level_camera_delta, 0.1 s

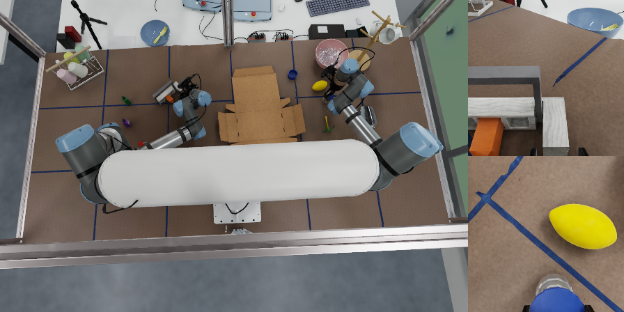R 549 1532 739, 0 100 0, 74 0 67, 56. L -317 1574 786, -50 70 51, 71 0 70, 46. Camera 1628, -1 97 23, 100 1 0

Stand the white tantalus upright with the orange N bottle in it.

R474457516500498500460 L476530524500499500498
